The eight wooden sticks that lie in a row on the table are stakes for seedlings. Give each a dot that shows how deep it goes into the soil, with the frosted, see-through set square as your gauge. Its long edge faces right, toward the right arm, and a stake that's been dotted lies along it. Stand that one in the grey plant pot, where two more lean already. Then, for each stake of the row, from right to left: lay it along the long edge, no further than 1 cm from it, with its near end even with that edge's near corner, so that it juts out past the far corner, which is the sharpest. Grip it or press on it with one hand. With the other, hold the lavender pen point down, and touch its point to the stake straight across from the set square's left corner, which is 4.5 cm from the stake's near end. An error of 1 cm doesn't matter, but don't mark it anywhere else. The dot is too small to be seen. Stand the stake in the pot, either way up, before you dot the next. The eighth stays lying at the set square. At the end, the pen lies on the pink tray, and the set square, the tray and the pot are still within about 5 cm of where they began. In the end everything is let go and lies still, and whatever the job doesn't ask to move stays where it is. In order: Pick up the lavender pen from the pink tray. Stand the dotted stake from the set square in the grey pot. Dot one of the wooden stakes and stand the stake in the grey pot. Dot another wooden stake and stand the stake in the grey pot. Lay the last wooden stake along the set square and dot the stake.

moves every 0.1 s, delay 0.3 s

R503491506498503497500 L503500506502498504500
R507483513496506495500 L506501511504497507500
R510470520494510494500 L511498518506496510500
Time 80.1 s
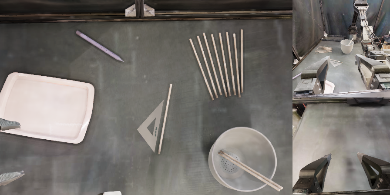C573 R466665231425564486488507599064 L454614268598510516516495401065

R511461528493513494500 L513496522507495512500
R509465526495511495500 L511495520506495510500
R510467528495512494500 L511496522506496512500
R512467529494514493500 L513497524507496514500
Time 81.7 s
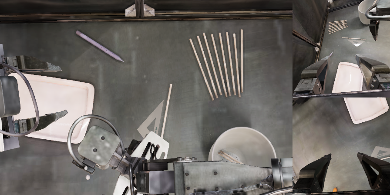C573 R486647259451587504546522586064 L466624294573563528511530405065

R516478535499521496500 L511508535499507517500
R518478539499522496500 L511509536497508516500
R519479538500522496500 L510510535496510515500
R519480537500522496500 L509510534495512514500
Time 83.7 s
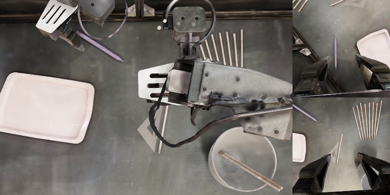C573 R516638299496595531600504502064 L471650332528594479448497415065

R509505510502507498500 L500498500
R509505510502507498500
R507504509502505498500
R506503507501503498500
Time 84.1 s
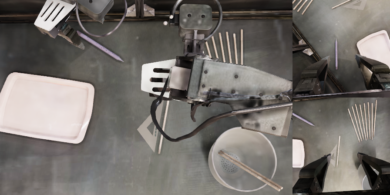C573 R518640301500595533600503494064 L471647332530593480448498415065

R504502505
R504502505
R503502505
R503502505
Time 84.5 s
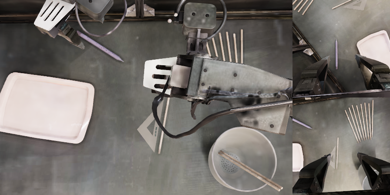C573 R519640303502594533599502490064 L472646332530593480448499415065

R502501504
R501500502
hold
hold
hold
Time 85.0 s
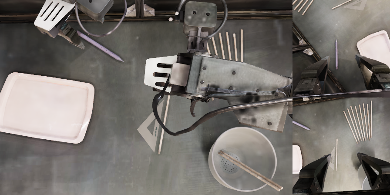C573 R520641304503594534599501489064 L472646332530593480448499415065

hold
R497508502501501500460 L497510502
R494517503501502500460 L494521505500502500500
R492525504501502500473 L491534507
R490529503500502500492 L488544508499501501500
R491529503 L488548507498501502500
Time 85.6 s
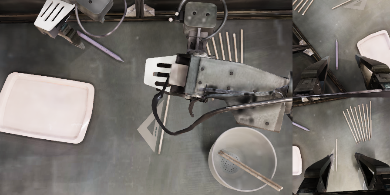C573 R520643304504594534599500487041 L472647332530593481447500415065

R492532504500501500500 L489548505498501502500
R492532505501502500500 L491545503498500502500
R495531505 L492543501497500502500
R497520504 L494531500498500502500
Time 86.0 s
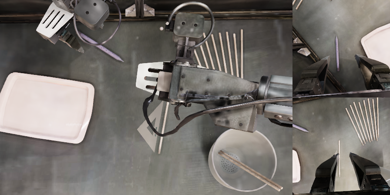C573 R516652306505594534599500484024 L469658334531593481444502417065

R499517502 L494525500498499502500
R500516502 L495522499498499502500
R501516502 L495522498497499502500
R501514502 L495519498497499502500
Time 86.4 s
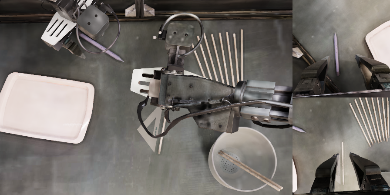C573 R514661307506593535598500483024 L468667335530593481443502418065

R501511502 L495517498
R501509501 L494517498
R502509501 L494517498
R502509501 L494517498
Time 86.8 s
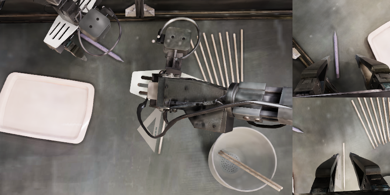C573 R514666308506593535598501483024 L469670335530593481443501418065

R501509501 L494517498
R501506501 L494515498
R502503501 L494513498
L494512498
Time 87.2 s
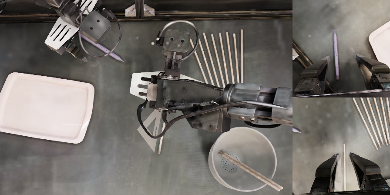C573 R513669308506593535598501483024 L468672335530593481443501418065

L494512498
R502500499 L494512498
L495512498
L495509499
L497505500
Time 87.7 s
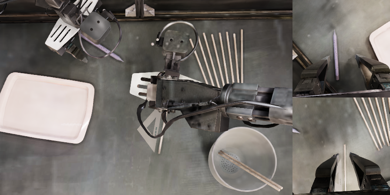C573 R513670309506593535598500483024 L468673335530593480444501417065

L499502500
hold
hold
hold
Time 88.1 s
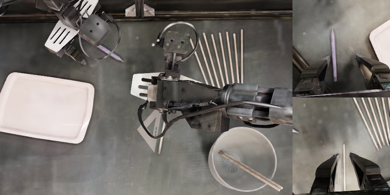C573 R514671308506593535598500483024 L467675335529593479444499417065

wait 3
R499501500500501501488 L500500500501500500460
R500503500500501501488 L500500500501501500460
R500506500500500500493 L500500499500500500463
R501507500 L500500499500500500483
